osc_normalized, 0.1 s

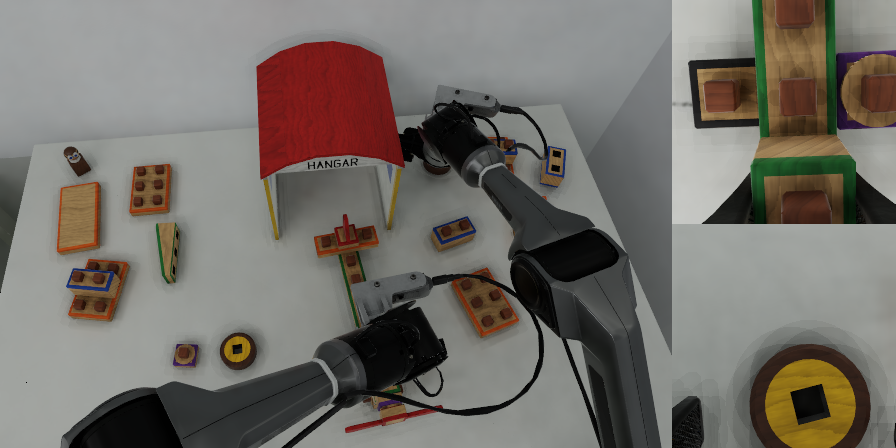R 576 -203 37, 47 -17 -87, -36 -93 -2, 80. L 216 -44 67, 17 2 -99, 10 -99 0, 31. Camera 31 36 772, 50 -6 -86, -11 -99 0

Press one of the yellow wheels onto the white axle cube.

[0.004, -0.005, -0.015, 0.000, 0.000, 0.000, -0.73, 0.000, 0.000, 0.000, 0.000, 0.000, 0.000, 1.00]
